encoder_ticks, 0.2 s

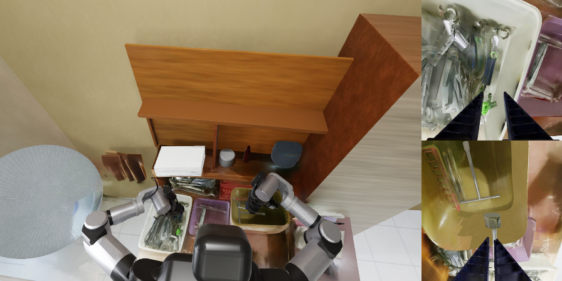R joints -68 -66 47 -104 -89 87 61, 384 -178 213, 3 12 -99, -99 13 -2, 9. L joints -60 73 -64 -112 79 63 25, 354 198 110, 13 -19 -97, 17 -96 21, 32. Camera -45 6 1303, 62 3 -78, 6 -100 2
1279,1301,2582,860,1038,3040,2740,9,1367,2881,1320,773,2951,2768,2330,32

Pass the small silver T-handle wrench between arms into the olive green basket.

1286,1285,2580,927,1025,3050,2613,0,1390,2900,1314,754,2927,2725,2397,33
